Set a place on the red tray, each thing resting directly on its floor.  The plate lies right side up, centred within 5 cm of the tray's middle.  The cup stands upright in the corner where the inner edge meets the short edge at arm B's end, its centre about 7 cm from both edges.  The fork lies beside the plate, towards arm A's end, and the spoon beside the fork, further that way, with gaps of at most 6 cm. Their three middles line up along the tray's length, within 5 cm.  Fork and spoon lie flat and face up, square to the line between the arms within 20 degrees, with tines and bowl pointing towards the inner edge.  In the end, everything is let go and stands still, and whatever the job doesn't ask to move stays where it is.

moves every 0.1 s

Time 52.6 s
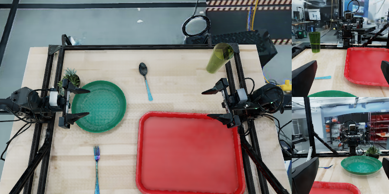C571 R552658298401487490489506599080 L448665302600497507507500400080

R500500502499501499500
R499501507497503496500
R498503515494507492500
R497506523490511488500
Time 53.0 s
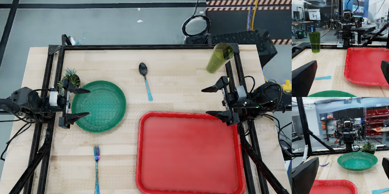C571 R552659302400494497496512599080 L448665302600497507507500400080

R499506530487514485500
R501508536485518483500
R505509542482522482500
R510510544480525481500
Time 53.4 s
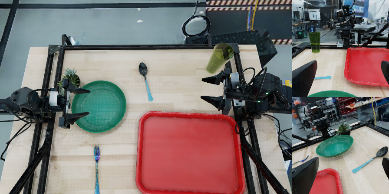C571 R552661315403516518522527594080 L448665302600497507507500400080

R516510546478528481500
R522511545476531481500
R529511546475535481500
R534509543476536484500
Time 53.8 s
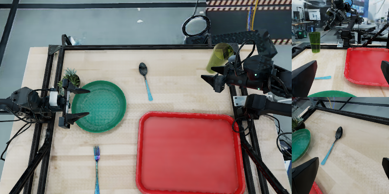C571 R562666336431555547571541557080 L448665302600497507507500400080

R537508538477536485500
R540506533478536486500
R542504527479536487500
R542503522480535487500
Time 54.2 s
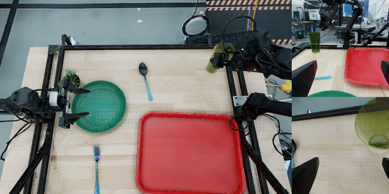C571 R575669348467579551594533509080 L448665302600497507507500400080

R539500518483532489500
R535499513486528490500
R531499509488524492500
R525498506490520493500
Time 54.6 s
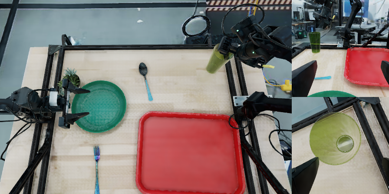C571 R590668354501592539591515462080 L448665302600497507507500400080

R519498505493515495500
R510498502496508497500
R504499501498504499500
hold
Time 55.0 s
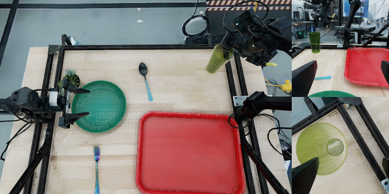C571 R594668355509594534587509452080 L448665302600497507507500400080

hold
hold
hold
R501506502500500500460
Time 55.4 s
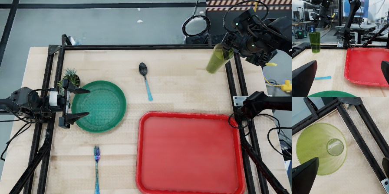C571 R594668355509594533587508452074 L448665302600497507507500400080

R501511504500500500460
R501515506500500500470
R501514506500499500489
R501514505
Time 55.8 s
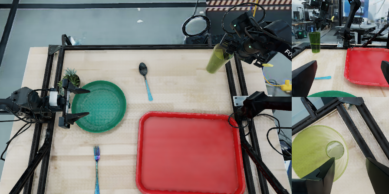C571 R595673357509594534587509451039 L448665302600497507507500400080

R500513504
R501513504
R501514505
R502515505
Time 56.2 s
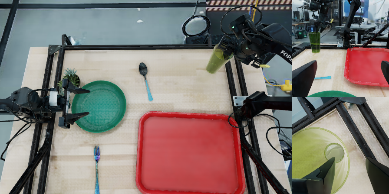C571 R595678359509594534587509452038 L448665302600497507507500400080

R501513504
R501511504
R501511504
R501507502500500500462
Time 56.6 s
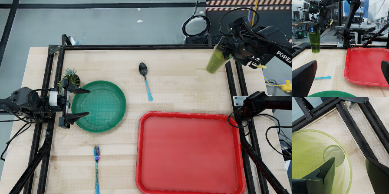C571 R596683361509594534587509452032 L448665302600497507507500400080

R500503500500500500462
R499501500500500500475
R500500500500500500494
R501500500500500500495
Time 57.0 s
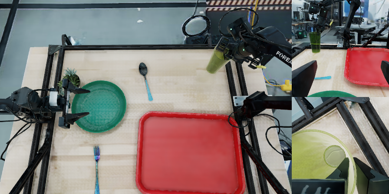C571 R595683361509594534587509452006 L448665302600497507507500400080

R500501500500500500495
R499500500500500500495
R500494500
R501488500
R500484500
R500484500
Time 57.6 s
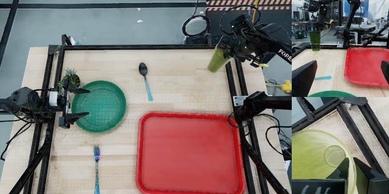C571 R595680361509594533587509452006 L448665302600497507507500400080

R500488500
R500489500
R500486501
R500484500
